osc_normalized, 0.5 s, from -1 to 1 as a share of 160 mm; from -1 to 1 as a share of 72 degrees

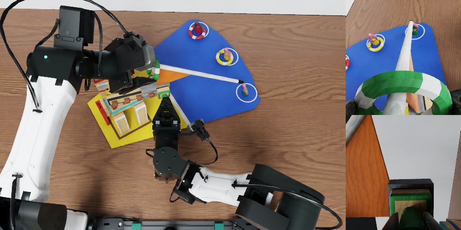R 313 37 199, 100 2 1, 1 -1 -100, 18. L 350 78 308, 28 -77 -57, -96 -19 -20, 60. Camera 15 40 893, 36 -3 -93, 0 -100 3

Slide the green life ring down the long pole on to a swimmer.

[0.000, 0.000, 0.000, 0.000, 0.000, 0.000, 0.69, 0.021, -0.066, -0.076, -0.051, 0.025, -0.048, 0.61]
